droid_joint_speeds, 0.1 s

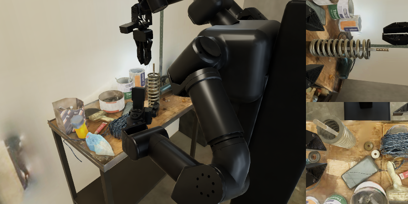R joints -127 -18 104 -102 -57 74 62, 423 -46 300, -1 -4 -100, 100 1 -1, 22. L joints 46 29 13 -140 21 4 -46, 278 99 176, 50 -85 -17, -86 -50 0, 60. Camera -261 720 648, 55 -67 -49, -77 -63 0

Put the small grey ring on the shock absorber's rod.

[-0.21, -0.15, -0.09, -0.38, -0.02, -0.12, 0.05, 1.00, 0.00, 0.00, 0.00, 0.00, 0.00, 0.00, 0.00, 0.40]
